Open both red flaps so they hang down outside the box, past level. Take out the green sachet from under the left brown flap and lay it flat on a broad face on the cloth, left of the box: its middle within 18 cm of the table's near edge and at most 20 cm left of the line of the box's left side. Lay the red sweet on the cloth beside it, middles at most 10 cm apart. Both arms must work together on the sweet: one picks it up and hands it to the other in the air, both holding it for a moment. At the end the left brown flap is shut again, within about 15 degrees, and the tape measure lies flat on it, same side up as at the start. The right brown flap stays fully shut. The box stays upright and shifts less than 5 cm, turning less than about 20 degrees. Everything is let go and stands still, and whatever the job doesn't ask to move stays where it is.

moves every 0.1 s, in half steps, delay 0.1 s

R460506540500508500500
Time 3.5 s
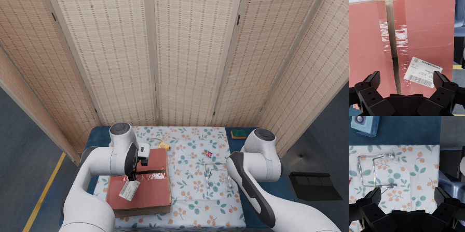C548 R583711336499600498496498400085e580624220 L458708342501600501500501400085e455624223

R422510580502516502500
R384518617500522504500
R363524638498524504500
R359532649496526504500
R358534655494528506500
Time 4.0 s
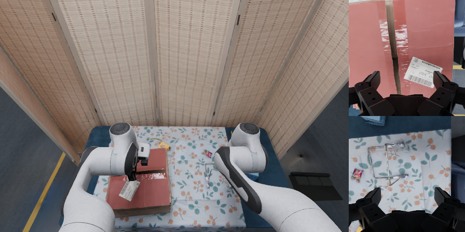C548 R569711349499600502487502401085e579620232 L458708342501600501500501400085e455624223

R360534657494528506500
R360534657494528508500
R358532657496528508500
R358532657496528508500
R358532657498528506500
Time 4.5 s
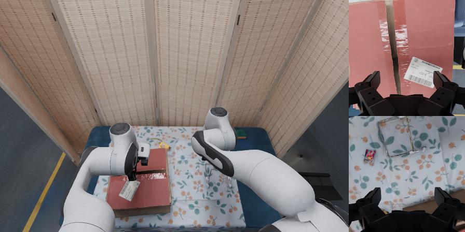C548 R544715374496600503472502404085e575617261 L458708342501600501500501400085e455624223

R360534659498528504500
R360534661498528504500
R360534661498528504500
R358538659498530502500
R360542657496530502500
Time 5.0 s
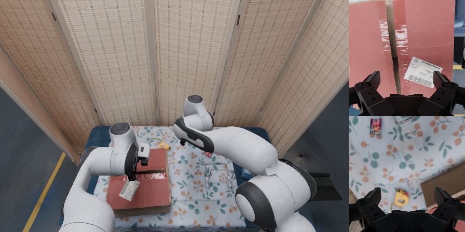C548 R520718399493600505457502410085e570625289 L458708342501600501500501400085e455624223

R365562644496530502500
R371578632496528502500
R393602603496520498500
R410618578496514498500
R430630549496508496500
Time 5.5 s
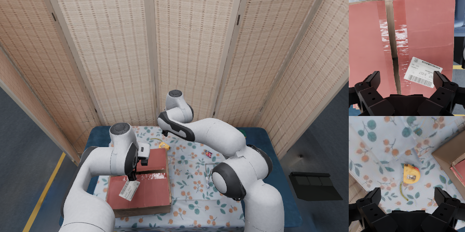C548 R497729419491599506444500417085e560643312 L458708342501600501500501400085e455624223

R445634529496506496500
R453634520
R455634516
R467596516
R479558519
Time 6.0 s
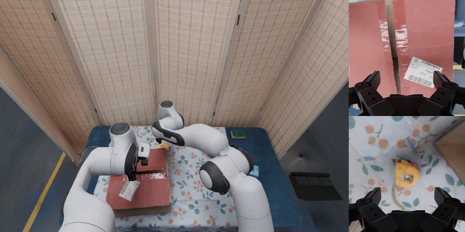C548 R487753420492600503443498418085e553657320 L458708342501600501500501400085e455624223

R487522521506502498500
R493502522506502498500
R495500520506502498500
R495504516
R495508512
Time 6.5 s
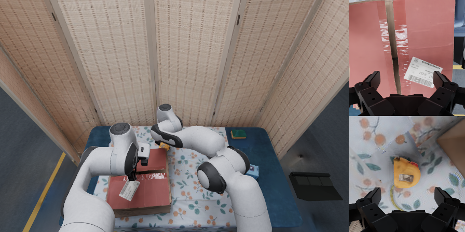C548 R486757421492600504442499418085e552660322 L458708342501600501500501400085e455624223

R496510508
R496510506
R498506504
hold
hold
